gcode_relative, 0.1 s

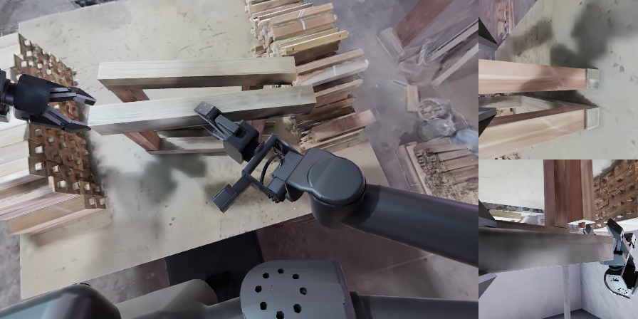R 358 -190 325, 82 57 -5, 6 0 100, 45. L 469 79 266, -16 -69 -71, 97 -23 0, 60. Camera 149 -201 725, 24 -8 -97, -27 -96 1

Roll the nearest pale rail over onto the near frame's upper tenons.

T1 G91 G1 X3.1 Y1.3 Z0.5 A0.3 B-0.3 C-0.3 S0.0
T2 G91 G1 X0.0 Y0.0 Z0.0 A0.0 B0.0 C0.0 S60.5
